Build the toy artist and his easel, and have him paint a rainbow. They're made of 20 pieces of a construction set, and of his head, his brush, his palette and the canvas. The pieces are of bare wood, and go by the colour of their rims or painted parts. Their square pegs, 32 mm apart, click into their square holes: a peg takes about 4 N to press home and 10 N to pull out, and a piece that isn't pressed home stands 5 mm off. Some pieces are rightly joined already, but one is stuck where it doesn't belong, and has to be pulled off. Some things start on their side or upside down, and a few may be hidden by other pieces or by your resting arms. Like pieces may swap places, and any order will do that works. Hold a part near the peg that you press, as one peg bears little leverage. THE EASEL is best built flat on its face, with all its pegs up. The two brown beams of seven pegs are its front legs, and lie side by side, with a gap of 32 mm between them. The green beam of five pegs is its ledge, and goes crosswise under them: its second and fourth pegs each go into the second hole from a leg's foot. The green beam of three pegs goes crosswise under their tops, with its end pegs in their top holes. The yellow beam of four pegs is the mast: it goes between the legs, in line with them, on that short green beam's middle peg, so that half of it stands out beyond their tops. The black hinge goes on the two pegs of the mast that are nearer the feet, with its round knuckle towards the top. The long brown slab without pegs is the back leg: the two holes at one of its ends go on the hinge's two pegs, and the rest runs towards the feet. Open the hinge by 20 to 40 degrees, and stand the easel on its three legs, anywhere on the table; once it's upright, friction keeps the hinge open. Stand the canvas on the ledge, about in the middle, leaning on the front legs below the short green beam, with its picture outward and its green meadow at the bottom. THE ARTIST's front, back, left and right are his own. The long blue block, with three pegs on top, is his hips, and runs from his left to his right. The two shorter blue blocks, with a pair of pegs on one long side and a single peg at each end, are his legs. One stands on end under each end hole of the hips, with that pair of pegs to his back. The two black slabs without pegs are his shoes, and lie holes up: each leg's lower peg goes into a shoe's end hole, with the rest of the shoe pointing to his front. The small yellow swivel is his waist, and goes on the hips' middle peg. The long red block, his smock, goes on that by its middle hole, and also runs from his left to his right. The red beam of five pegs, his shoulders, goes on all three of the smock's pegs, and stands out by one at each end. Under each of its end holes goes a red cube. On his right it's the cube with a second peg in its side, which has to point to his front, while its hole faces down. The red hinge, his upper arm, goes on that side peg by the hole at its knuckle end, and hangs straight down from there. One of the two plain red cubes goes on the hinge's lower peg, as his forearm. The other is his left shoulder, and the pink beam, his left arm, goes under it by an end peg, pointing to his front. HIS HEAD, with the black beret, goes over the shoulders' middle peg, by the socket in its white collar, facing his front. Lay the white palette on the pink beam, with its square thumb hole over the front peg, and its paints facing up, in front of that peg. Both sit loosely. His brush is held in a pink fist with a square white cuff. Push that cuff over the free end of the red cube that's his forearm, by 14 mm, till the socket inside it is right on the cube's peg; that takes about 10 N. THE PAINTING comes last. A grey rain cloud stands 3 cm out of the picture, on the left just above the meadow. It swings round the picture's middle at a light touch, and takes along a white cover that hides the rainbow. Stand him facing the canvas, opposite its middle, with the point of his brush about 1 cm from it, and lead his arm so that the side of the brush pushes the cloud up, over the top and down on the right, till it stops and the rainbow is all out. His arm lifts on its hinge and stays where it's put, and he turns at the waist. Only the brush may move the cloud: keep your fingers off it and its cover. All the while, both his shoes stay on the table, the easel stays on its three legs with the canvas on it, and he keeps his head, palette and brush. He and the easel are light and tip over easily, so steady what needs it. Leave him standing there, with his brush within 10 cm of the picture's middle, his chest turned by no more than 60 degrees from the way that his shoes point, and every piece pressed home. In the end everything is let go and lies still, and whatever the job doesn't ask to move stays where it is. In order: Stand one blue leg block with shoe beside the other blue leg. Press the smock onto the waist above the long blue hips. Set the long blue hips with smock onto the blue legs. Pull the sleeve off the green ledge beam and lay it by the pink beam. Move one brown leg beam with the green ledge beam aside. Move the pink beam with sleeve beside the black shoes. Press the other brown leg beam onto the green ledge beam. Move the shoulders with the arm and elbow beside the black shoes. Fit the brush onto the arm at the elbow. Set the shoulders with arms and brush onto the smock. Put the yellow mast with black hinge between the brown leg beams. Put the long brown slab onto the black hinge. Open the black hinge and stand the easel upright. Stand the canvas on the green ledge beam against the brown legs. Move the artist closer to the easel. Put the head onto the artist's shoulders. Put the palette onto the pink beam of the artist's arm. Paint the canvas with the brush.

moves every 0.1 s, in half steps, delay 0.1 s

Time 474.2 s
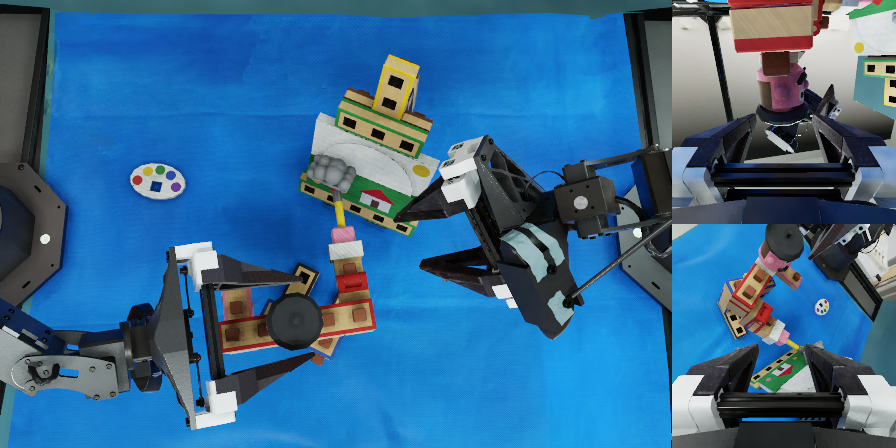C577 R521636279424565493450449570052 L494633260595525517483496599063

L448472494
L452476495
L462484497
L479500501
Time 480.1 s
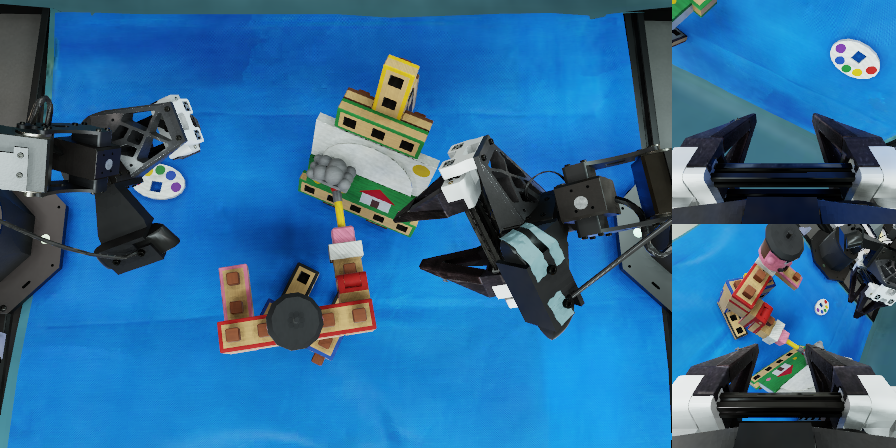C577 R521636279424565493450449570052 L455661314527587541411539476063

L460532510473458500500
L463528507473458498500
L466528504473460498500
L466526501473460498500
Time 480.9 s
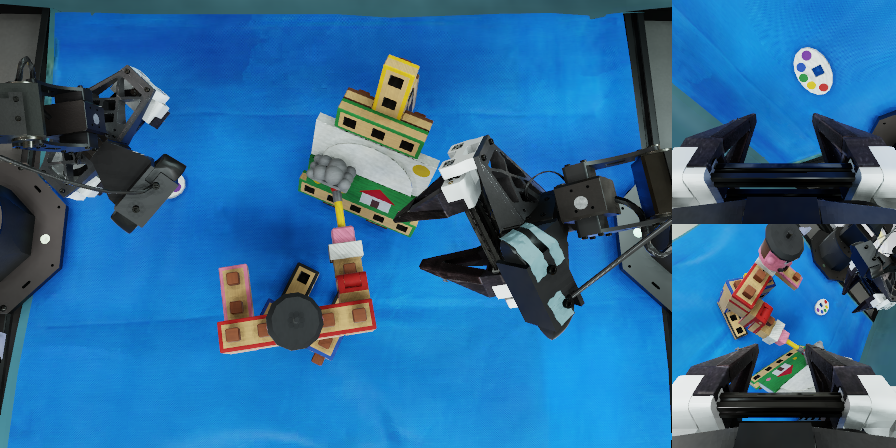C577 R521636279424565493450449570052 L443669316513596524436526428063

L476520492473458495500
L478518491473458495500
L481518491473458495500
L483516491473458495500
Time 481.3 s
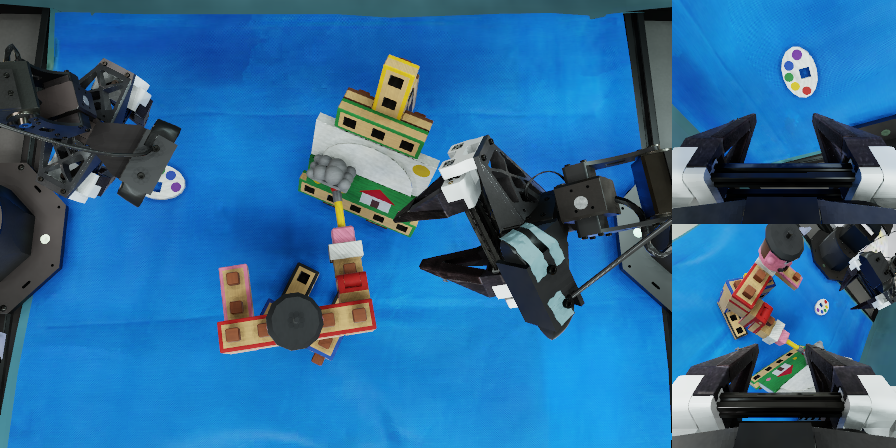C577 R521636279424565493450449570052 L439671315511599512456516412063

L485514489473458495500
L492522491479468495500
L499530493486478497500
L502532493489486497500
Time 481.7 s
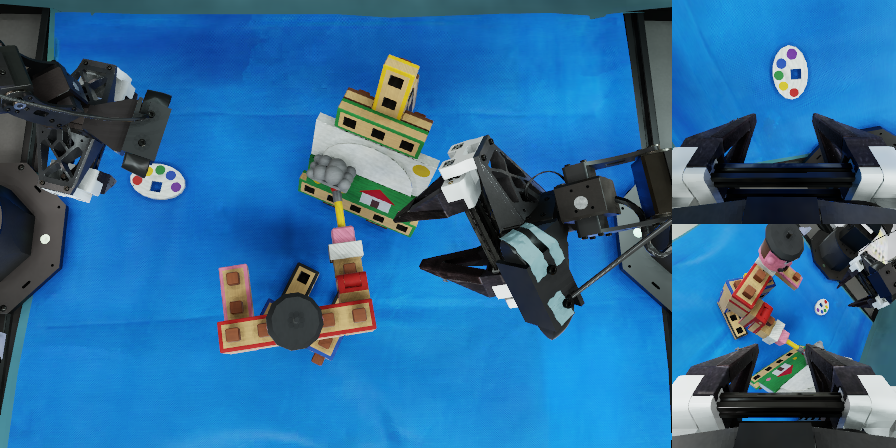C577 R521636279424565493450449570052 L437674314513599503476506403063

L503530494490490498500
L500526497493492498500
L502524496494496500500
L503522497
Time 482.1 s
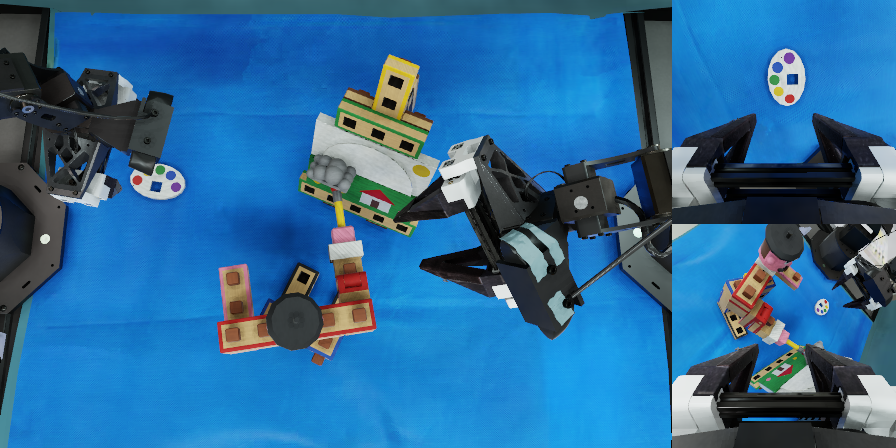C577 R521636279424565493450449570052 L437678313514599500481502402063

L503522497
L501520499
L501516499
L501510499
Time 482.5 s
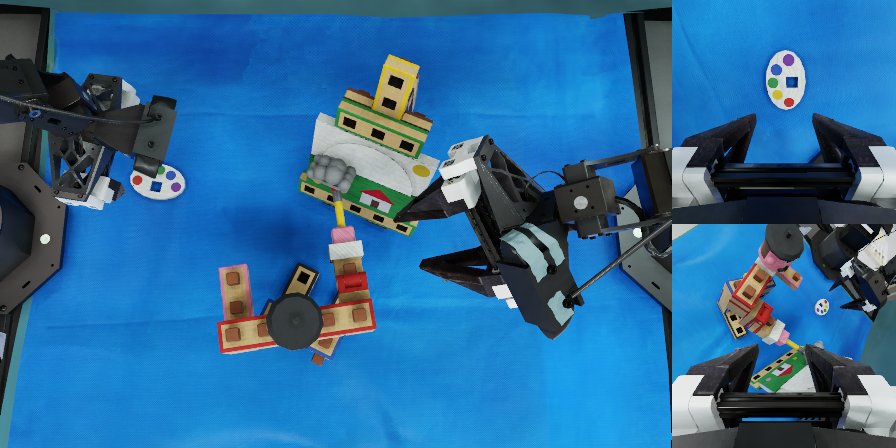C577 R521636279424565493450449570052 L437680313514599499481502402063

L501508499
L500506497
L501506499
L501506499
L501506499
L500506497
L501506499
L501506499
L503506497
L503506497
L500506497
L503522497
L504538499497498497500
L504534499
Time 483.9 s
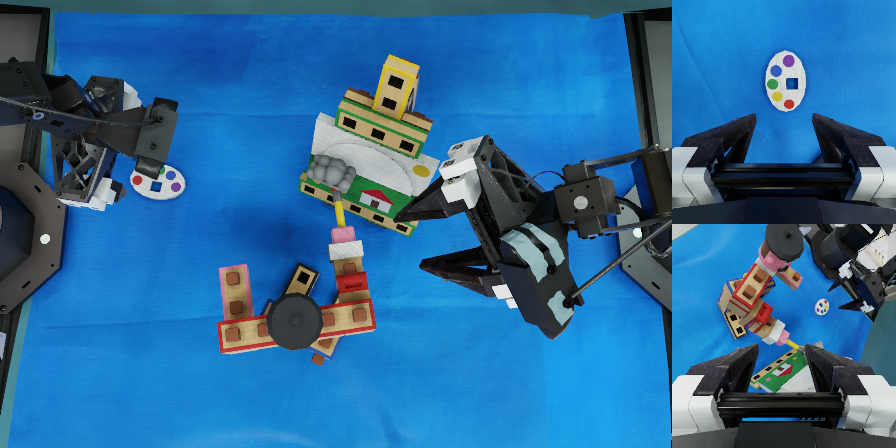C577 R521636279424565493450449570052 L437682313514599499481502402063

L504530496
L504530496
L506528495
L505522493
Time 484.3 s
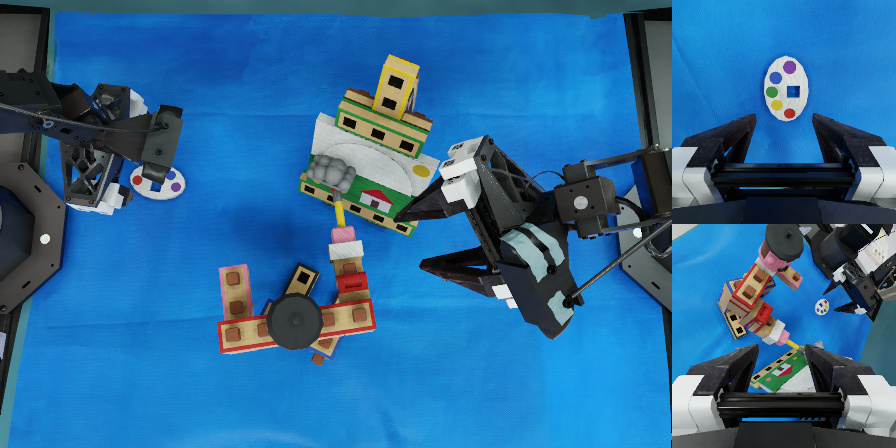C577 R521636279424565493450449570052 L438687313515599499482502402063

L503522494
L503522494
L504522496
L503518494
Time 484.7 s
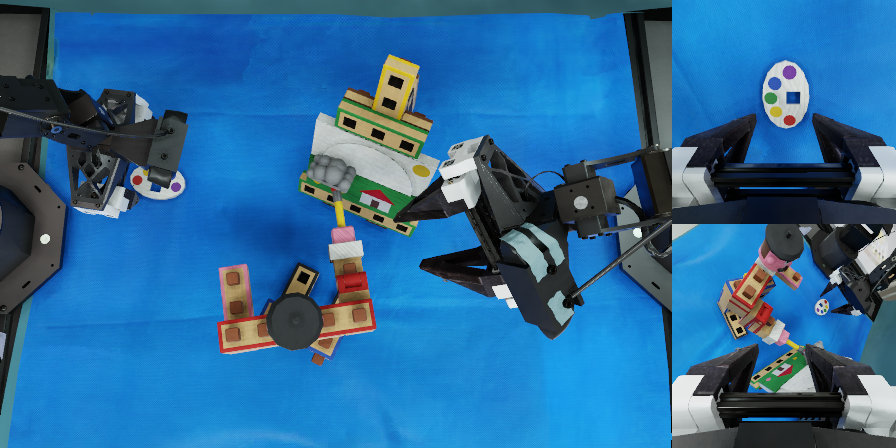C577 R521636279424565493450449570052 L438690313515599499482502402063

L502514496
L499508496
L499506499499500499460
L499506496497500500460
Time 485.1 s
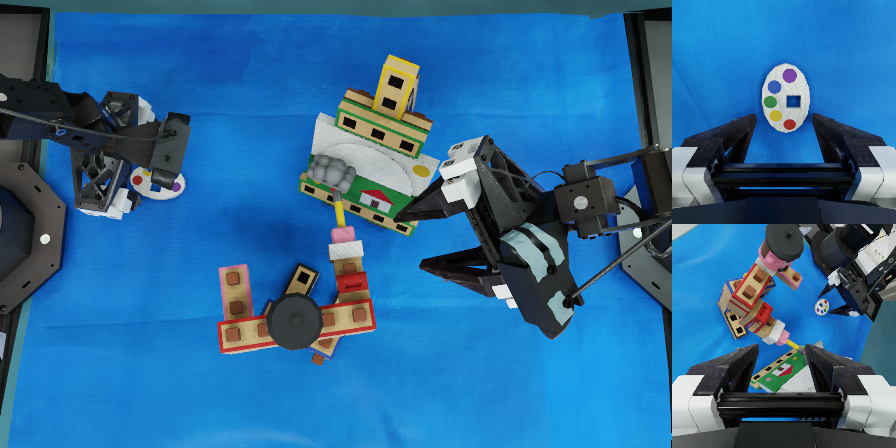C577 R521636279424565493450449570052 L439691313515599499482502402056

L500504497497498500460
L500504497499500499460
L501504499499500499460
L499504499497498500460
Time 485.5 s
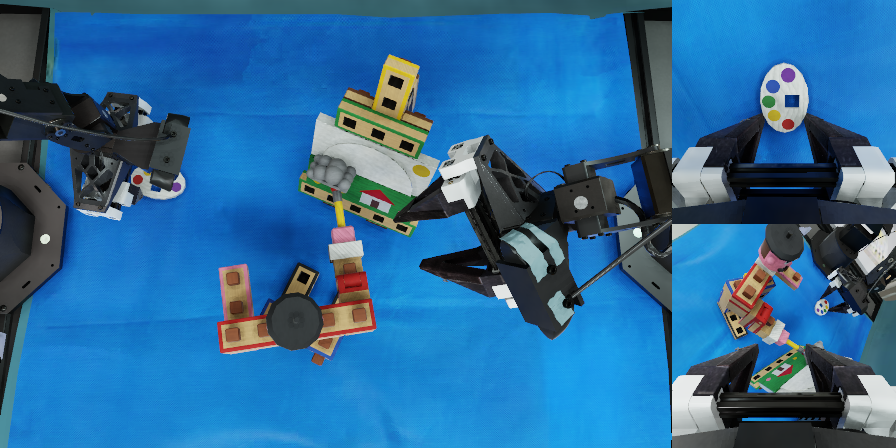C577 R521636279424565493450449570052 L439691312515599499481502402045

hold
L499504499
hold
L499504499
hold
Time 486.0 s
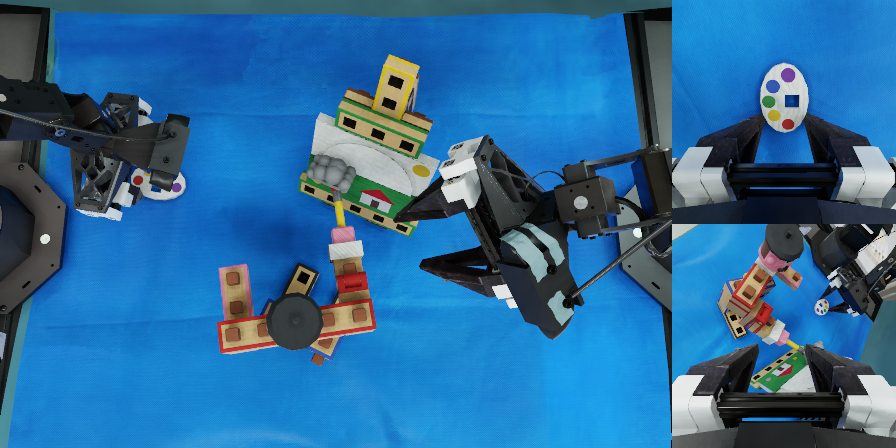C577 R521636279424565493450449570052 L439691312516599499481502402045

hold
hold
L497504500
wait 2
L501478504
L505454509501498499490
